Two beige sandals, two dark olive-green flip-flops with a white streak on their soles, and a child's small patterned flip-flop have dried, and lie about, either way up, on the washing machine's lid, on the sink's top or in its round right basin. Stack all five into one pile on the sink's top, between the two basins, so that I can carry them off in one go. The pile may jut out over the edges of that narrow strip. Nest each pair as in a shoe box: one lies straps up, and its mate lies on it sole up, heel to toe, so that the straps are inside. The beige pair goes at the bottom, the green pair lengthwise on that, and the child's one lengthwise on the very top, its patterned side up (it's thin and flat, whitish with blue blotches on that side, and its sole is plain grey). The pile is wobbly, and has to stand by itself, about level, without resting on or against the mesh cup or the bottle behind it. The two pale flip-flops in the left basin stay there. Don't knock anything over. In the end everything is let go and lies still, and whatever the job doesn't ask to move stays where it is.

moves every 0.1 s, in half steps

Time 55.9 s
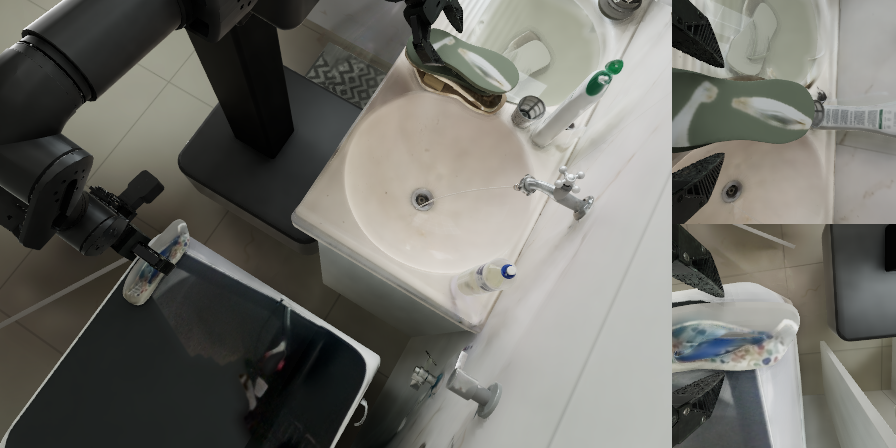C574 R407758301518598488576479439088e419612303 L575733412561572466451500413096e516671515

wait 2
R500500500500500500493
R500498500500500500493
R500498500500500500487 L496490501
R500498500500500500490 L493480503
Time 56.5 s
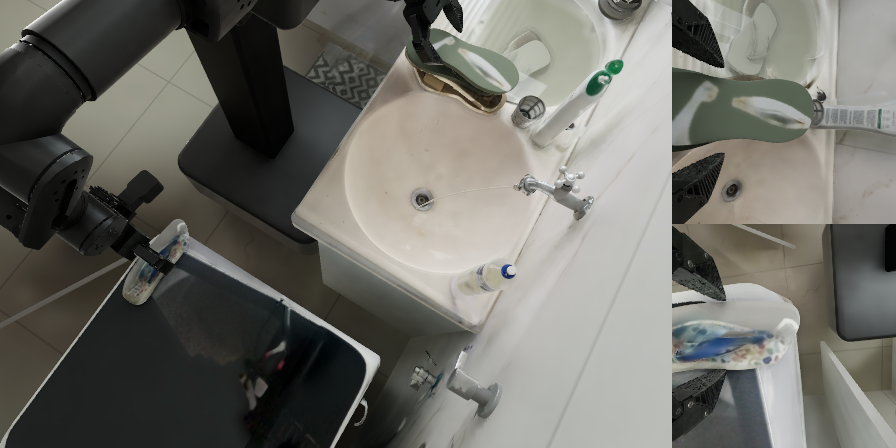C574 R406758301518598488576479439081e419612303 L574731412561572466451500413096e516671515

R502500499500500500486 L488454507
R503500500500500500487 L484434513
R504500499500500500487 L482422512
R504500499500500500488 L480420513
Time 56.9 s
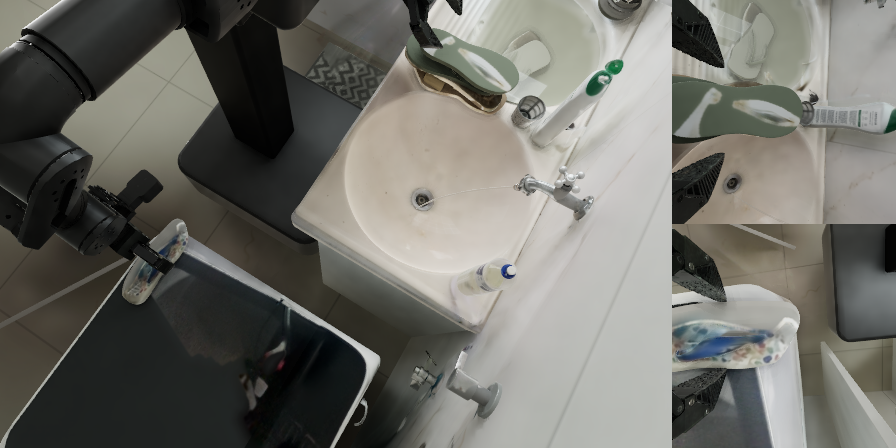C574 R406758301517598488576479439079e419611303 L571718414560572466451500413096e516668518

R504502499 L485434510
R504502499 L491450508
R504502499 L497476505
R504502499 L498492501
